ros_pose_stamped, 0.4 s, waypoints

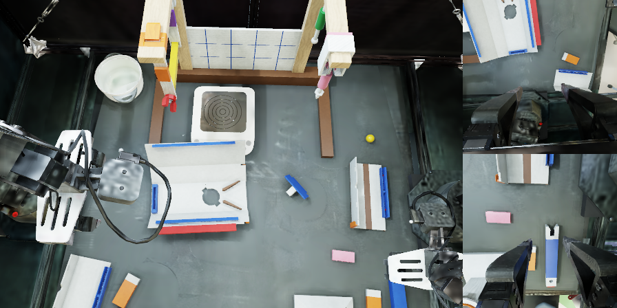R -119 -317 88, 21 1 -98, 3 -100 -1, 43. L -60 240 279, -1 -15 -99, -100 0 1, 57. Camera -183 23 836, 36 2 -93, 5 -100 0
right_pose: {position: {x: -0.1186, y: -0.3173, z: 0.0881}, orientation: {x: -0.994, y: -0.016, z: -0.104, w: 0.005}}
right_gripper: {position: 0.0429}
left_pose: {position: {x: -0.0597, y: 0.2397, z: 0.2790}, orientation: {x: 0.705, y: -0.705, z: 0.048, w: 0.058}}
left_gripper: {position: 0.0574}

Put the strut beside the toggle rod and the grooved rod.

right_pose: {position: {x: -0.1553, y: -0.3474, z: 0.0560}, orientation: {x: -1.000, y: -0.011, z: -0.003, w: -0.001}}
right_gripper: {position: 0.0433}
left_pose: {position: {x: -0.0598, y: 0.2397, z: 0.2790}, orientation: {x: 0.705, y: -0.705, z: 0.049, w: 0.058}}
left_gripper: {position: 0.0583}
